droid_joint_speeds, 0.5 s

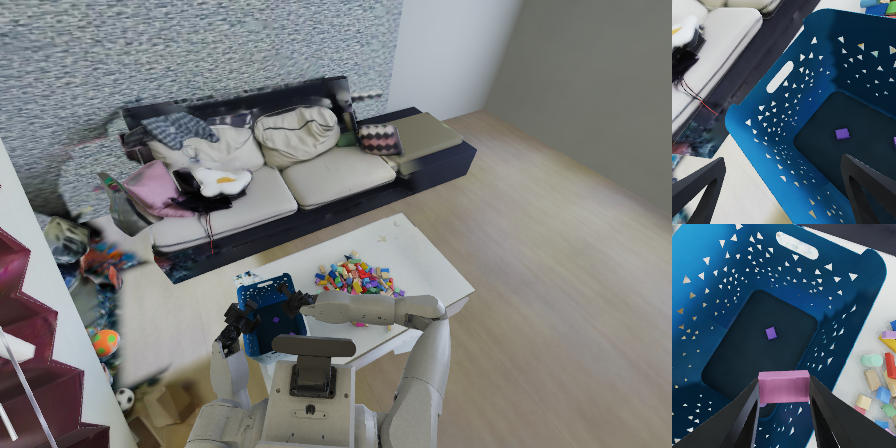R joints -74 -25 95 111 -107 -38 -45, 481 169 286, 36 47 -80, 80 -60 0, 38. L joints -16 0 22 -139 -52 40 66, 434 331 305, 80 -3 -60, -34 -85 -41, 89. Camera -51 -48 1429, 66 3 -75, 6 -100 2

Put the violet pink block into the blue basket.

[0.00, 0.05, 0.00, -0.03, -0.02, 0.00, -0.01, 0.41, 0.00, 0.00, 0.00, 0.00, 0.00, 0.00, 0.00, 0.01]
